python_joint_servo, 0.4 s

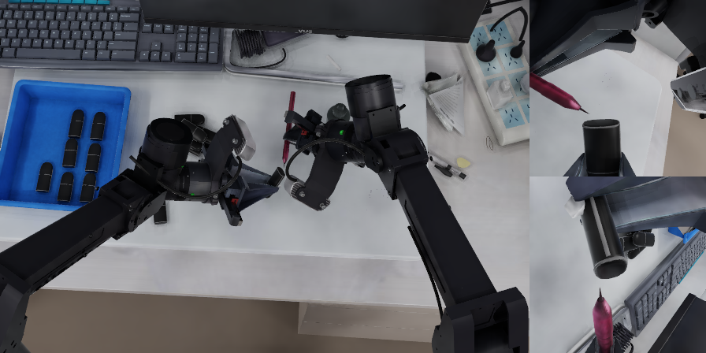R joints 23 107 90 -35 -31 -136, 416 -38 121, 26 68 -68, 9 69 72, 8. L joints -28 97 59 4 43 -1, 341 -8 107, 20 -89 -41, -81 -38 44, 20. Camera -1 -39 1110, 33 3 -94, 10 -99 0
right.servo_j([0.397, 1.867, 1.570, -0.619, -0.548, -2.376])
right.gripper.move(0.008)
left.servo_j([-0.486, 1.699, 1.034, 0.077, 0.759, -0.025])
left.gripper.move(0.020)

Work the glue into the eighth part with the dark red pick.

right.servo_j([0.409, 1.833, 1.533, -0.588, -0.540, -2.354])
right.gripper.move(0.000)
left.servo_j([-0.486, 1.699, 1.034, 0.076, 0.760, -0.025])
left.gripper.move(0.008)
